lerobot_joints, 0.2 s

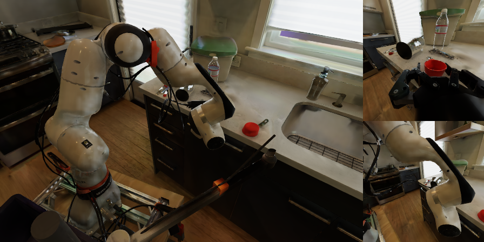R joints -16 26 -27 -130 109 100 30, 571 -233 25, 88 44 -19, 44 -90 -2, 71. Camera -264 -474 651, 70 31 -65, 41 -91 0
{"j1.pos": -16.5, "j2.pos": 25.8, "j3.pos": -27.4, "j4.pos": -129.8, "j5.pos": 109.5, "j6.pos": 99.7, "j7.pos": 30.2, "grip.pos": 85}

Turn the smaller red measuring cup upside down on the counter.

{"j1.pos": -16.5, "j2.pos": 27.7, "j3.pos": -27.2, "j4.pos": -128.1, "j5.pos": 110.8, "j6.pos": 100.4, "j7.pos": 29.5, "grip.pos": 37}
